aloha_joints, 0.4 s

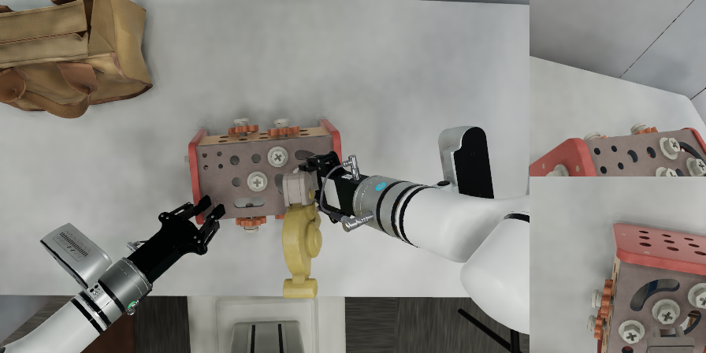R joints 71 85 -106 -63 -97 -93 -65, 405 -61 257, 2 38 -92, -96 -26 -13, 36. L joints -18 -68 136 114 136 15 -238, 356 88 210, 51 -65 -57, -33 -76 57, 24. Camera 489 4 858, -13 0 -99, 0 -100 0
[-0.323, -1.185, 2.382, 1.996, 2.372, 0.269, -4.147, 0.39, 1.232, 1.487, -1.858, -1.093, -1.698, -1.616, -1.138, 0.59]

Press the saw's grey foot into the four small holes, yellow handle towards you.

[-0.343, -1.113, 2.528, 1.903, 2.403, 0.009, -3.883, 0.26, 1.216, 1.590, -1.819, -0.986, -1.676, -1.498, -1.165, 0.29]
